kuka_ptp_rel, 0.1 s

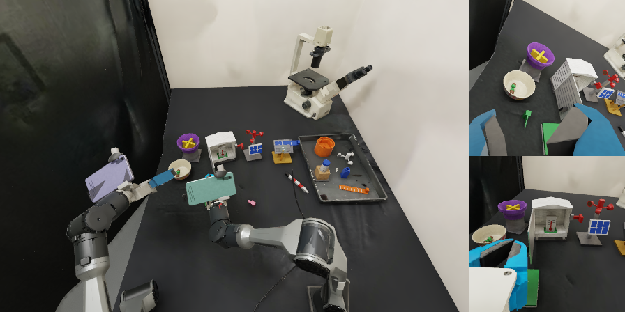R joints 70 109 -66 83 -54 82, 403 99 132, 90 24 -36, 24 -97 -3, 0. L joints 22 55 -61 -37 53 145, 331 259 268, 87 -16 -47, 9 -88 46, 126. Camera -112 -6 858, 66 1 -75, 1 -100 -1

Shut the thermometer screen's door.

R: PTP_REL {A1 -0.99, A2 1.13, A3 -0.99, A4 -0.90, A5 0.88, A6 0.31}
L: GRIP(126.5)
